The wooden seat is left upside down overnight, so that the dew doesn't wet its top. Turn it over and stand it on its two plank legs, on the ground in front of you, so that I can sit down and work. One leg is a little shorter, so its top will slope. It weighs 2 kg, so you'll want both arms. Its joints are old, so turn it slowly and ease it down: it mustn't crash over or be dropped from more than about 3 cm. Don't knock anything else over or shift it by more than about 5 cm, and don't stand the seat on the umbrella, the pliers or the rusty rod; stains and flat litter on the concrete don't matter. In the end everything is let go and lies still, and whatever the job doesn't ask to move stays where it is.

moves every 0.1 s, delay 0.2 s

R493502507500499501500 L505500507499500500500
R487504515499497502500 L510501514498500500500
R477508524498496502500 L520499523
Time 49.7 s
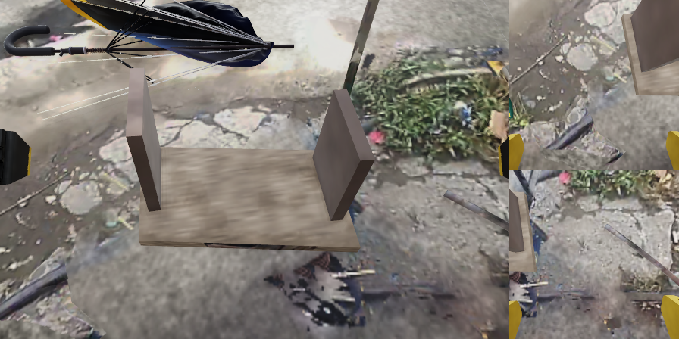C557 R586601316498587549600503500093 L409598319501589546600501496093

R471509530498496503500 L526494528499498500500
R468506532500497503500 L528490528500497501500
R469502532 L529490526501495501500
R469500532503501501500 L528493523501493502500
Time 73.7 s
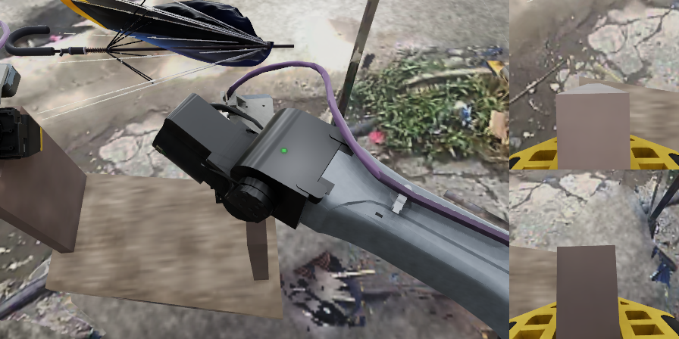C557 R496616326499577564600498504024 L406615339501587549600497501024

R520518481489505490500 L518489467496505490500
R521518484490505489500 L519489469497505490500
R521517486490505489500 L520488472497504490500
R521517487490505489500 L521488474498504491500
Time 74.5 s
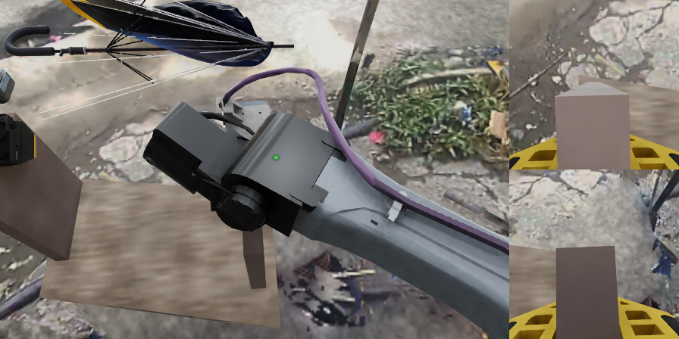C557 R495616322499578562600499503024 L405615336502588548600497501024

R519516492493504490500 L518496483497504491500
R518514494494503490500 L517500488496503491500
R517512496496502490500 L516501490496503491500
R515509497497502491500 L515500492497503492500
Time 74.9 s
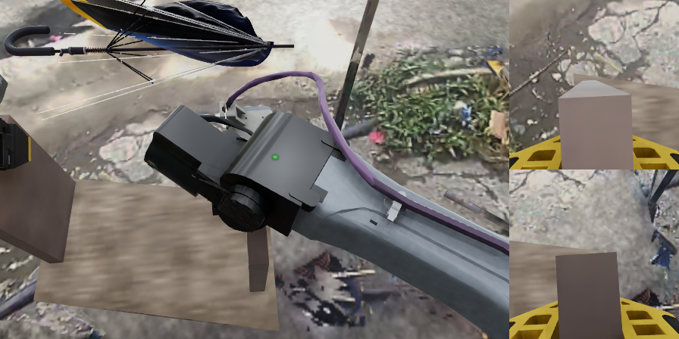C557 R496618320501581559600498501025 L406612332503587548600497500025

R515509499498502491500 L514498495498503493500
R515508499498502491506 L513498496499503493500
R514509500498501491500 L513497497499502493506
R514509500499501492500 L512497497499502493500
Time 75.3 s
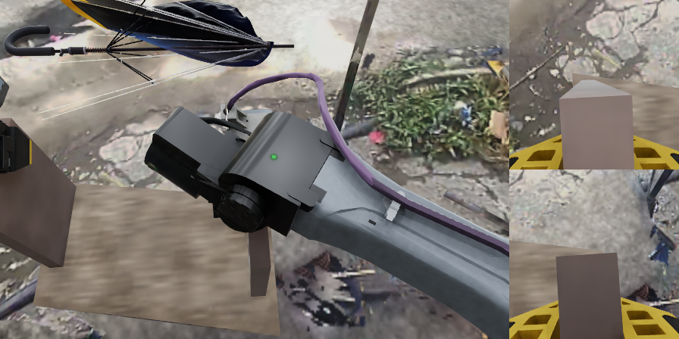C557 R497618319501582557600498501026 L407613332503588547600496500025

R513508501499501492500 L512497497500502494500
R512506502500502494500 L511496499500503495500
R511506502500502494500 L510496499500503495500
R511506502500502494500 L510496499500503495500
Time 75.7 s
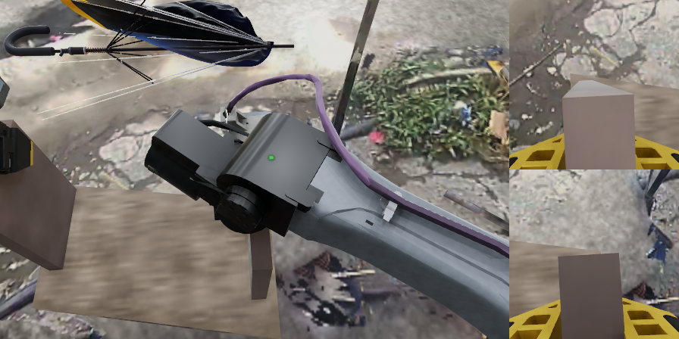C557 R497619319502582557600496501026 L407613331505589546600495501026

R511506502500502494500 L510496499500503495500
R511506502500502494500 L510496499500503495500
R511506502500502494500 L510496499501503495500
R511506502500502494500 L510496499500503495500
R511506502500502494500 L510496499500503495500
R511506502500502494500 L510496499501503495500
R511506502500502494500 L510496499501503495500
R511502503501501494490 L511493500502503495490
R512498503502501494490 L511489500503502495490
R512490505505501494490 L512481502506502495490
R513482506508501493490 L512472503509502494490
R514472508512500493490 L513462506513502494490
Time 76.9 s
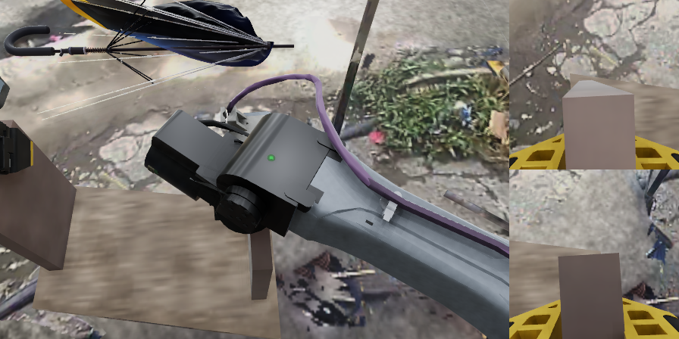C557 R497619319503582557600496501026 L407613331505589546600494501026

R514466510516500493490 L514456508517501494490
R514463511519499493490 L514453509520500494490
R515460512522499493490 L515452509522500494490
R515459514524499493490 L515452512524500494490
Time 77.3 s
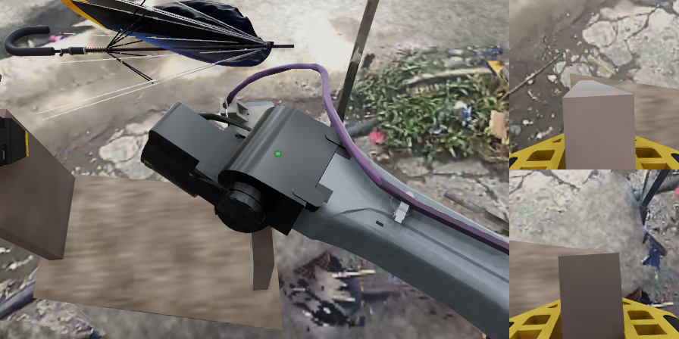C557 R498613320503579561600495501026 L408607332505586551600494500026

R515459517527499493490 L515452517527500494490
R514463519529499493490 L515456522528500494490
R513466519530499493490 L514462525529500494490
R513471519530499492490 L514470526529500493490
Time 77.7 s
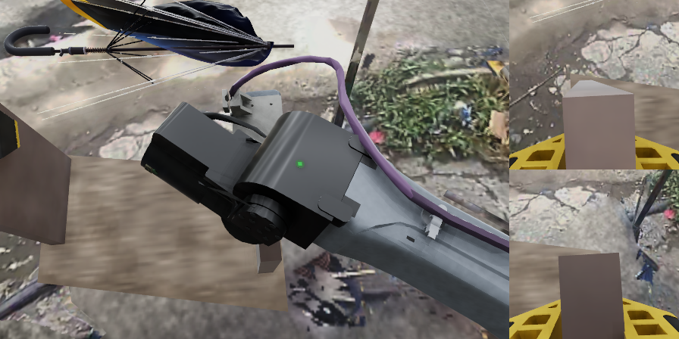C557 R500606321502570571600495502026 L409599330505578562600494501026

R512472519530499492490 L514474527530500493490
R512470519531500492490 L513473529531500493490
R511465519533500492490 L513469531534500493490
R511460520535501493490 L513462534536501493490
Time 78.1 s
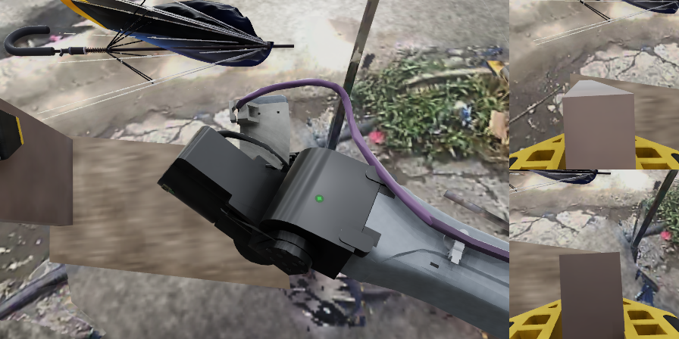C557 R501607323501559581600494503026 L411599331504569572600494501026

R511456519536502494490 L512457535539501494490
R511452519537503495490 L512452536541501494490
R511449517537504497490 L513447536543501494490
R510445516536504498490 L513442536545501495490
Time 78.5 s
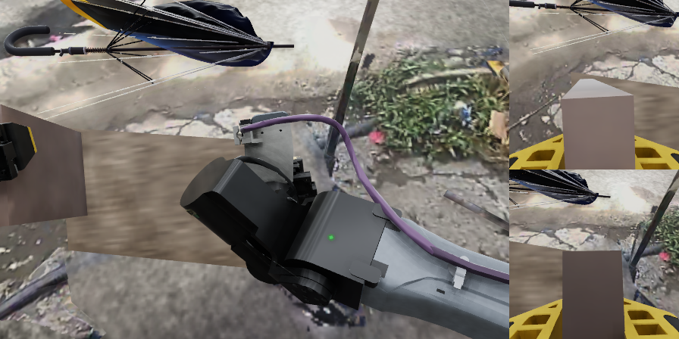C557 R503610326499545589599489506027 L412603332504561579600492501026

R510442514536505500490 L513437535546500495490
R509439510530505502490 L512433531543501496490
R508440506524505504490 L511433528538501497490
R508441505525504505490 L511433527540501497490
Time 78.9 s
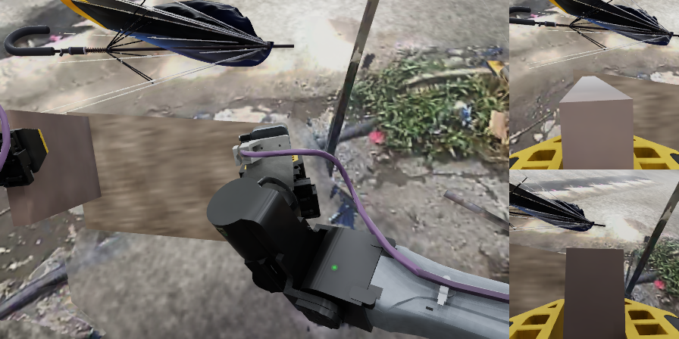C557 R504611330499526597598483505027 L413606335504550587600490501025

R509443505528503506490 L511433527543501498490
R509449505530502507490 L512439527547501498490
R506450505531500508490 L510440526548500499490
R504458504529499509490 L507446523547499500490
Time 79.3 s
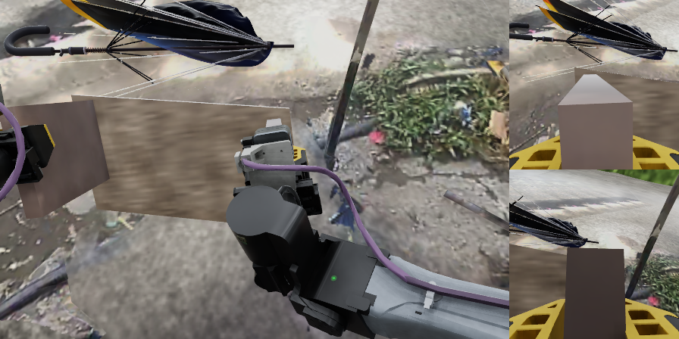C557 R505610332502514599598480501027 L414607338505541591599489499025

R503467502527499509490 L506457520545499501490
R502475500523498509490 L505467518542499501490
R501479498520497509490 L504475515538498500490
R500475498516496507490 L502477513534498499490
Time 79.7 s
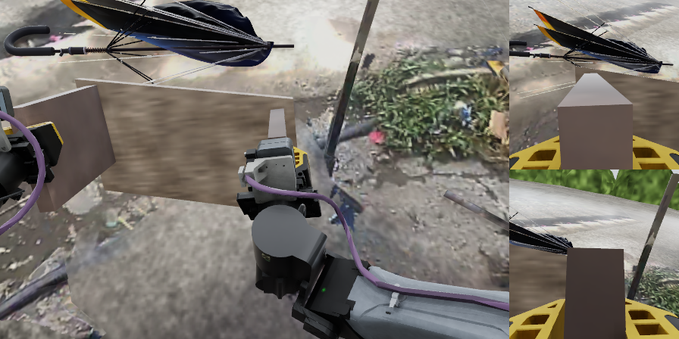C557 R506613334503501600598481497027 L415607341506530595599490497025

R499479498513495506490 L501483512530497499490
R498484499510495506490 L500488511526497499490
R498487499509494506490 L500491510522497499490
R498490500507494506490 L500495510518498499490
